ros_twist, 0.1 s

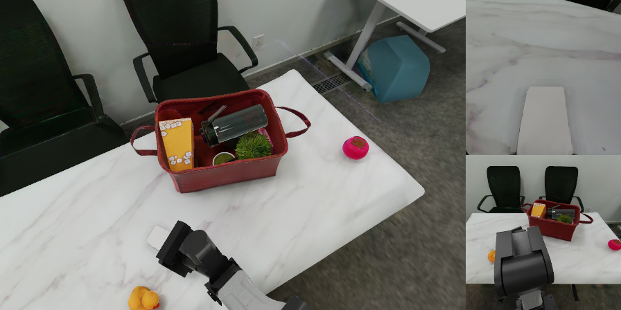R 358 5 23, 82 20 -53, 25 -97 1, 55. Camera 158 5 775, 33 -39 -86, -76 -65 0

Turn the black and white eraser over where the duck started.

twist: {linear: {x: 0.000, y: 0.000, z: 0.000}, angular: {x: 0.00, y: 0.00, z: 0.00}}
gripper: {position: 0.052}
